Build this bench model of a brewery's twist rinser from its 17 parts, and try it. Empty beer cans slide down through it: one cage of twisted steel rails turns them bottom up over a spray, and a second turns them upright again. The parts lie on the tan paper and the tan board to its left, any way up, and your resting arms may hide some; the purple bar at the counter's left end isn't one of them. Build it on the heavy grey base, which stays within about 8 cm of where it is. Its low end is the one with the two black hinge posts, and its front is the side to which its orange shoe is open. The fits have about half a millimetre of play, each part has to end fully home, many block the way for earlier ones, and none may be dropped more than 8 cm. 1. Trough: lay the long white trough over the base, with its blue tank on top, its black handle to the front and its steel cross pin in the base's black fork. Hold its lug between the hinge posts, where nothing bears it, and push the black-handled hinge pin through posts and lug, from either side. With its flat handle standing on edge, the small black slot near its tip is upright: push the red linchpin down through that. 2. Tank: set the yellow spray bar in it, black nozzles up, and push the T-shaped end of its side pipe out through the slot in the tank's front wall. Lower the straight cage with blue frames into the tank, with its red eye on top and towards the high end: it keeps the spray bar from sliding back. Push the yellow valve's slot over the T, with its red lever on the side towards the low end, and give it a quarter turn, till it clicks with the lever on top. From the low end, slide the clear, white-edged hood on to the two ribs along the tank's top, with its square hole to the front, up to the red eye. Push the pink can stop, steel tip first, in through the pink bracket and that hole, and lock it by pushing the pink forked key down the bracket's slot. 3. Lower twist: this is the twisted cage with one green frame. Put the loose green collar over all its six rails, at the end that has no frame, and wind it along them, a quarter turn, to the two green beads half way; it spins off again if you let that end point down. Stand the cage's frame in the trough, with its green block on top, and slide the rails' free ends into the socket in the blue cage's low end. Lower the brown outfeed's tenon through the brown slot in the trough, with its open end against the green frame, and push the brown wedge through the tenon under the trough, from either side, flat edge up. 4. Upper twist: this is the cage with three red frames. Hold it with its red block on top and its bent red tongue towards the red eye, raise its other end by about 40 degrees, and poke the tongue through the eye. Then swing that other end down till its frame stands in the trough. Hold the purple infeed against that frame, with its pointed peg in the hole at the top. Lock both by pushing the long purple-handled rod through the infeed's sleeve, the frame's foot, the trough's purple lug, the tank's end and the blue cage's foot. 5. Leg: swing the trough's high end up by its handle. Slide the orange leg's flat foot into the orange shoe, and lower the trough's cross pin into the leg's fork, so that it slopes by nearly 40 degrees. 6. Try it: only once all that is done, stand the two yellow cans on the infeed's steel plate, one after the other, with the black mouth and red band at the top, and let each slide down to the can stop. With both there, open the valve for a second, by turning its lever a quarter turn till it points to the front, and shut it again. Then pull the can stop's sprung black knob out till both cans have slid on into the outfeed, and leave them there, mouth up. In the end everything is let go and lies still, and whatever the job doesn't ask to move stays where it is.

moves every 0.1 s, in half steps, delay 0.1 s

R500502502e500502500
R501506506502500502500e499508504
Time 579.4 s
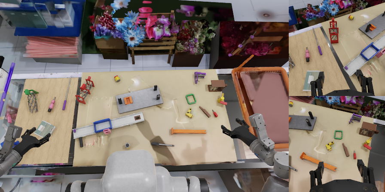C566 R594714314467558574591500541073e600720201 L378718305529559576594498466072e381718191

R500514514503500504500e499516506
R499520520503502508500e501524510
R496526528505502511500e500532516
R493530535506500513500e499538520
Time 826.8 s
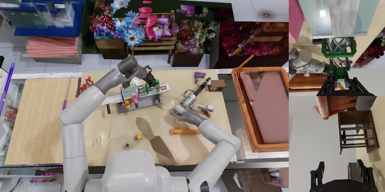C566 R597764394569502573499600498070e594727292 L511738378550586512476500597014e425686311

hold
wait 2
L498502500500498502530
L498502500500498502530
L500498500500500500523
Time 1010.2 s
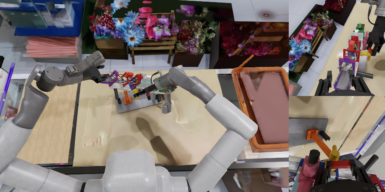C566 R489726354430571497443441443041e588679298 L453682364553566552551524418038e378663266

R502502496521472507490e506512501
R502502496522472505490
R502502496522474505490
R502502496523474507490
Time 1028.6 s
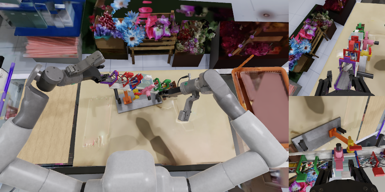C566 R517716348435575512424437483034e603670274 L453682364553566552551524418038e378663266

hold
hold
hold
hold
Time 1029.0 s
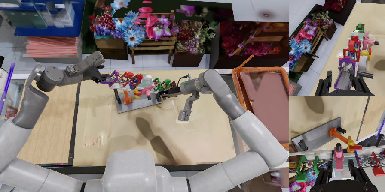C566 R517716348435575512424437483034e603670274 L453682364553566552551524418038e378663266

done
